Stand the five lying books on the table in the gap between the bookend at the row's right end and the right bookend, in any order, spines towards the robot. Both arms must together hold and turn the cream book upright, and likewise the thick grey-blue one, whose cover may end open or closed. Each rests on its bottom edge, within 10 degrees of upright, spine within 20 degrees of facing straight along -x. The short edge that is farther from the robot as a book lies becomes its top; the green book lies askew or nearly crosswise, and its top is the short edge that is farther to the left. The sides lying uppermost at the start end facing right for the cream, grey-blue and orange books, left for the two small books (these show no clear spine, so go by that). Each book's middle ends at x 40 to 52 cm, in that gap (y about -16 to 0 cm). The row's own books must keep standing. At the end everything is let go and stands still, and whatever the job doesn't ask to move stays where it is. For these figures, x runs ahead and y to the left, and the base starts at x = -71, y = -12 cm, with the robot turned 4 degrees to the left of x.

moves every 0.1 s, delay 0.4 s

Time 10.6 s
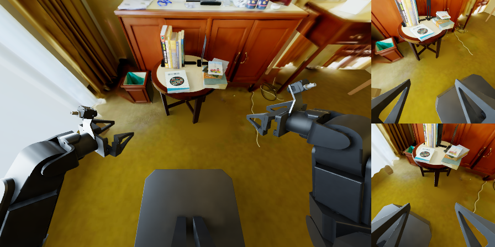C560 R565575301465561571590500543091e612593210 L445585288540558571588499452093e402582184

R498498498 L504495497
R498498499 L504495497
L504495498
L504496498
L502497498
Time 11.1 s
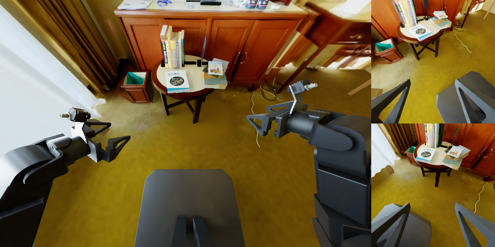C560 R564575300464561571590501544091e615591210 L445583285541558570586500450093e401579181

L502498499
hold
hold
hold
B505499500
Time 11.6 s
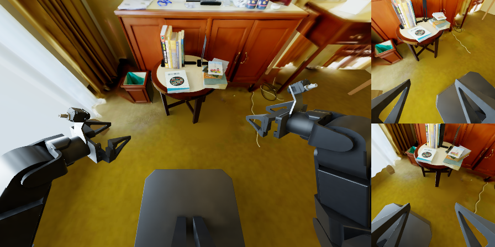C560 R564575300464561571589501545091e615591210 L446581284542557570586501449093e401579181

B510498500
B514496499
B518495499
B520495499
B520495499
B520495500
B520494500
B520494499
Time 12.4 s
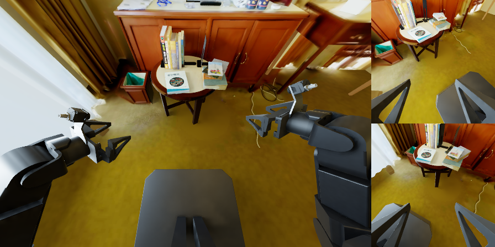C560 R564571305465561571590501543091e614586214 L446577292543557570585501447093e399575189

B520494499
B520494500
B520495499
B519495499
B519495499
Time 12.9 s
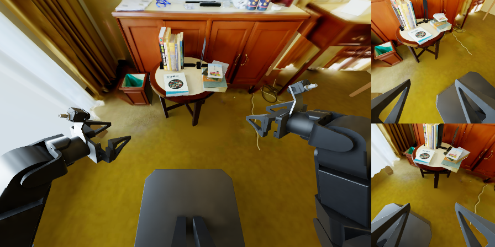C560 R564574305464561571590501544091e615589215 L446580291542557570585501448093e401578188

B519495499
B520494499
B520494499
B520494499
B520494499
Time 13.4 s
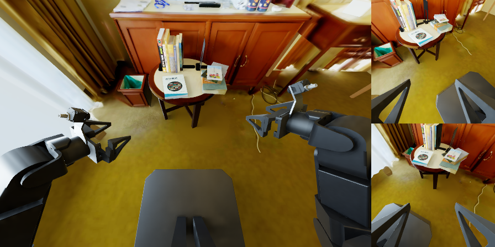C561 R563573304464561571590501544091e614589214 L445579289542557570586501448093e399577186

B520495499
B520495499
B520495499
B520494499
B520494499
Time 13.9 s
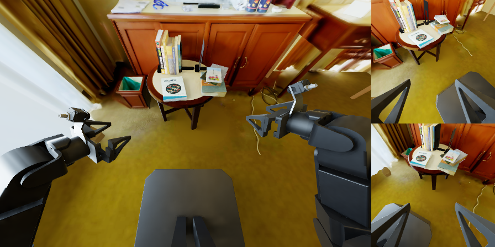C560 R565571301464561571590501544091e615587211 L447578287542557570585501448093e401576184

B520494499
B520494499
B520495499
B520495499
B519495499
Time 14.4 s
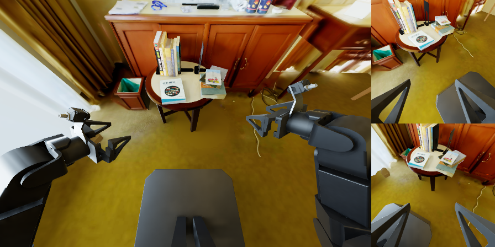C560 R562574304463561571589501546091e614589215 L444580288541557571586501449093e400578184

B519495499
B519494499
B520494499
B520494499
B520494499
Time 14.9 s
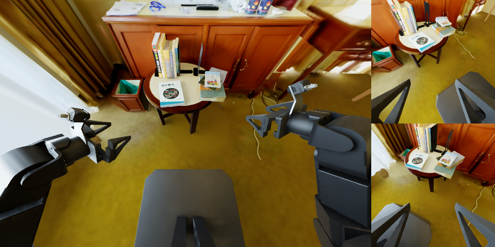C561 R563578303464561571590501544091e613594213 L445584289542557570585501448093e399582186

B520495499
B520495499
B520495499
B520495499
B520494499
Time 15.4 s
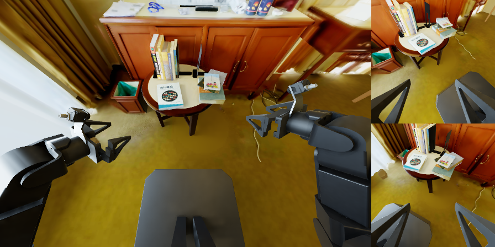C560 R560575307464561571590501544091e611590217 L443581293542557570585501448093e397579190

B520494499
B520494499
B520494499
B520495499
B520495499
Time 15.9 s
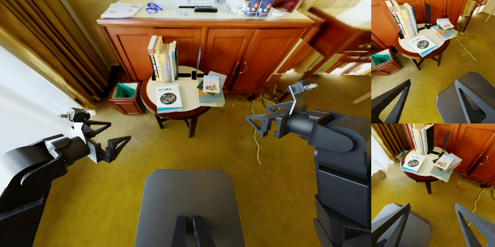C561 R563575301464561571589501545091e614591211 L445582287542557570586501448093e399579183

B520495499
B519494499
B519494499
B519494499
B520494499
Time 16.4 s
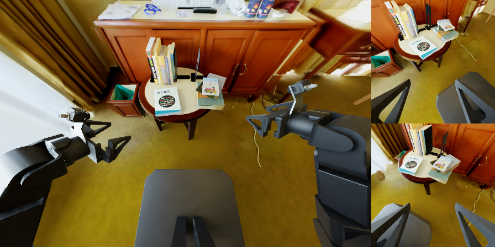C560 R562577308464561571590501544091e613593217 L445584293542557570585501448093e399581190

B520495499
B520495499
B520495499
B520495499
B520494499
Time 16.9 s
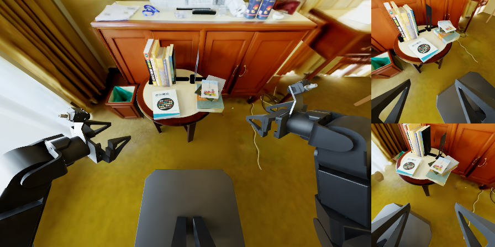C560 R562574305464561571590501544091e613590215 L444580291542557570585501448093e398578188

B520494499
B520494499
B520494499
B520495499
B520495499
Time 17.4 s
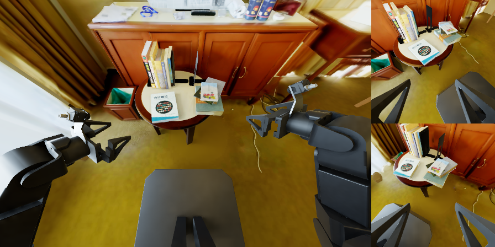C561 R563574302464561571589501545091e614590213 L445580287542557570586501448093e400578184

B520495499
B520495499
B520494499
B519494499
B519494499
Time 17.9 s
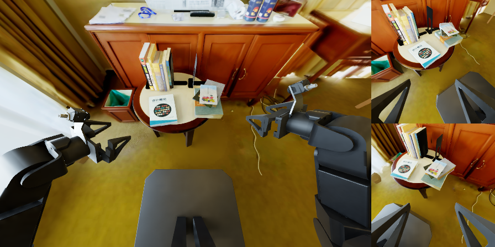C561 R564575302465561571590501544091e615591211 L447581288543557570585501447093e400579186

B519494499
B520495499
B520495499
B520495499
B520495499
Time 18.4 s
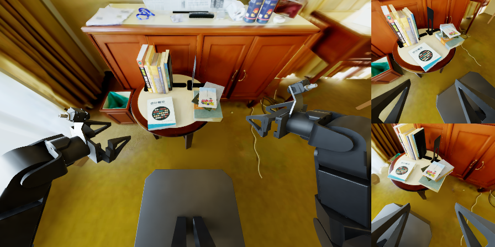C561 R562576303464561571590501544091e613591213 L444582288542557570586501448093e398580185

B520494499
B520494499
B520494499
B520494499
B520495499
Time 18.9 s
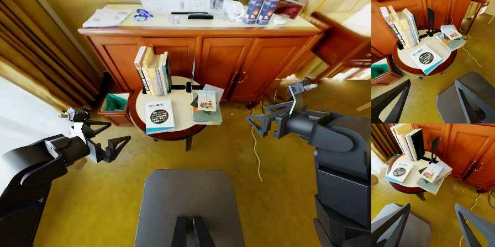C561 R565576304464561571589501545091e616591215 L447582290542557570586501448093e402580186

B520495499
B520495499
B519494499
B519494499
B519494499
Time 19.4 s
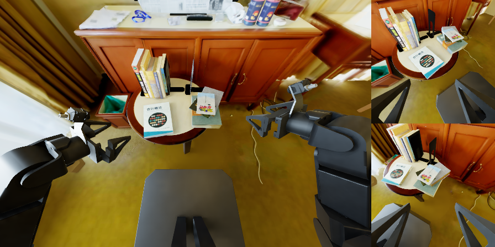C560 R562574303464561571590501544091e612590212 L444581289542557570585501448093e398579186

B520495499
B520495499
B520495499
B520494499
B520494499
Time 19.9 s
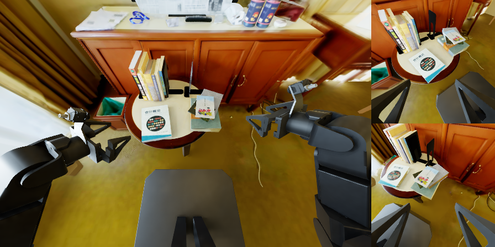C561 R564574302465561572590501543091e613590211 L446581289543557570585501447093e399579187

B515496499
B510497500
B505498500
hold
hold
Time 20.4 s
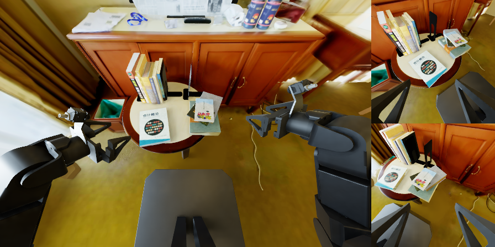C560 R566572302464561571590501544091e616588211 L448578288542557570585501448093e402576185

hold
R498502505498501499500 L505501501500502499500
R495505509496502499500 L510503502501503499500
R489509522493504498500e499503541 L521509507502506498486
R484517531489507498500e495504556 L530512511504509496486
R477522539485507497500 L539516517505511494474
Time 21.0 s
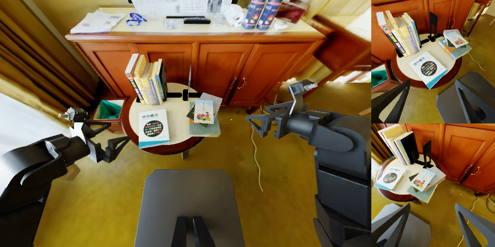C561 R561575302465561571590501544091e612590214 L444581289543558570585501447093e398579186

R474526543483508498500 L541522518504511494482
R469527547483509499488e513460592 L540520517503511493481
R478529546481508493488e522438596 L534518516502510495491
R485529546481508490481 L522514514502506497495
R480530547482509493488 L515509511501504497500e512512514
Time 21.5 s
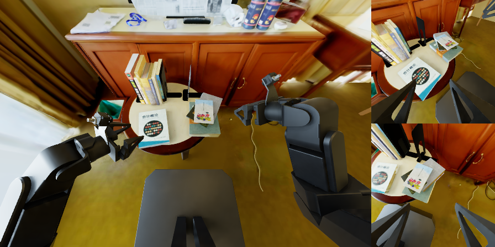C561 R555582314474575561594506532091e609590236 L458586291555551566576502435064e400585192

R475532545481509494485 L507506507
R476531546481511495492e460467560 L502502507
R480528548482511494493 L500501506
R482526550482512493500 L500501505
R482527542482511495500e447478538 L500501505
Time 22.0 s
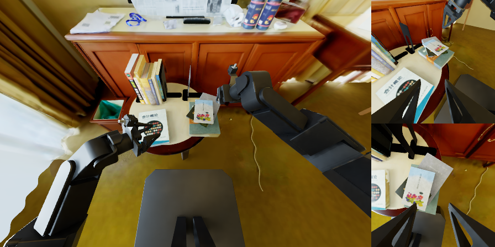C561 R542595335486592537599509515063e607571277 L471592295567544559566500425050e406593200

R486525538485510495500 L500501505
R496515530491508495500 L500500504
R499511519493507497500 L500499502
R501506508496504499500e488485509
R502502504e496487506
